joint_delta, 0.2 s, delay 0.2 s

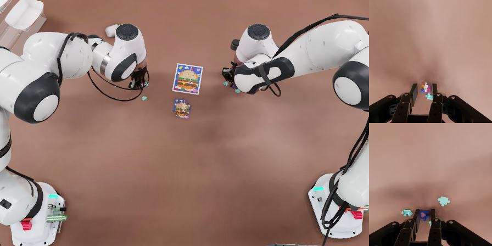R joints 24 25 10 -129 -1 156 48, 441 -208 16, 1 6 -100, -23 -97 -6, 24. L joints -39 30 -1 -120 -1 151 -107, 458 167 17, 0 0 -100, 94 -35 0, 27. Camera -187 17 1302, 34 -1 -94, -3 -100 0

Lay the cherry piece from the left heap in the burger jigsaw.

R502511498510497504501499 L501509499504499504501499
